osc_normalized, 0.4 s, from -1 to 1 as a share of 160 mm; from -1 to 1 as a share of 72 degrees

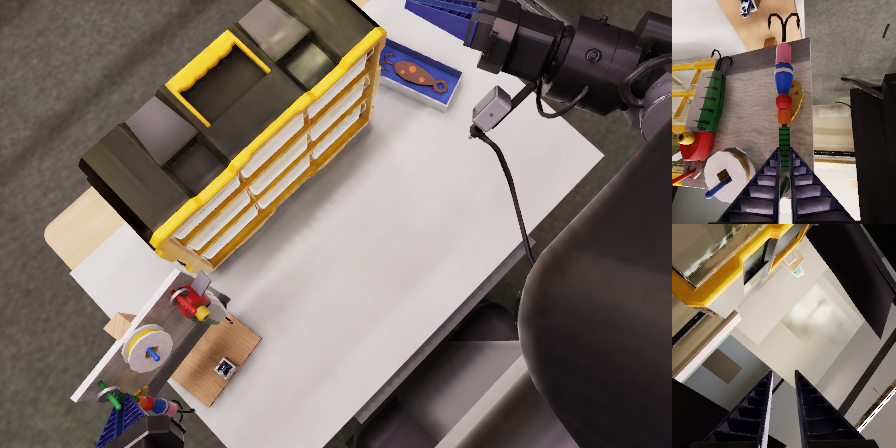R 370 -231 425, 90 44 -7, -27 66 70, 25. L 302 307 279, 59 -17 -79, 15 98 -9, 11. Camera 178 82 1016, 14 -14 -98, -71 -71 0

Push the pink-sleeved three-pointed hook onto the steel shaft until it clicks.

[0.000, 0.000, 0.000, 0.000, 0.000, 0.000, 0.53, 0.018, 0.003, -0.020, 0.000, 0.000, 0.000, 1.00]
